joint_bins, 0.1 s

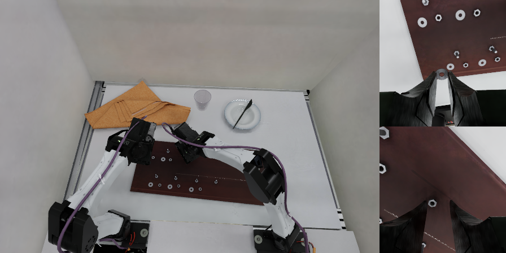R joints 50 124 95 -36 6 11, 317 62 34, 33 26 -91, 62 -79 0, 32. L joints -17 72 59 -52 -3 -7, 252 232 136, 40 -7 -91, -16 -99 1, 19. Camera -102 37 995, 51 3 -86, 5 -100 0

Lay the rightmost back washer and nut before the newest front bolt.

128 128 128 128 127 128 87 128 128 128 128 128 128 16
